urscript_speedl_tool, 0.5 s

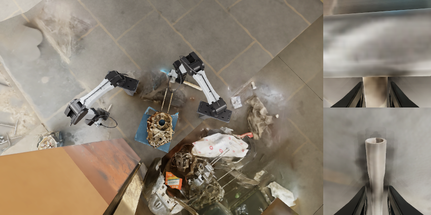R -462 1525 135, 5 99 9, -89 0 45, 27. L 152 1523 423, -2 100 -2, 39 3 92, 32. Camera 1542, 0 99 12, 100 0 0

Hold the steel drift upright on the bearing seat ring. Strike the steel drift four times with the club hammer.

speedl(in_tool([-0.004, 0.000, -0.041, 0.00, 0.00, 0.00]), a=5) # right
rq_move(1) # right
speedl(in_tool([0.000, 0.000, -0.044, 0.01, 0.00, 0.00]), a=5) # left
rq_move(0) # left
